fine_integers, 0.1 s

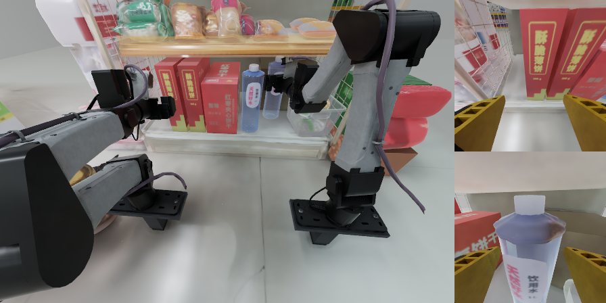R 505 -144 189, 96 28 2, 28 -96 1, 94. L 267 283 176, 96 0 -28, 1 -100 2, 87. Camera -233 -7 422, 74 9 -66, 10 -100 -2
50474,-14393,18898,-20449,-3011,-20950,9354,26658,28310,17596,25039,330,18750,8657

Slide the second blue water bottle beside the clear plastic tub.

51172,-14025,17065,-20947,-2899,-20531,9360,26367,28089,17785,25163,173,18741,8658
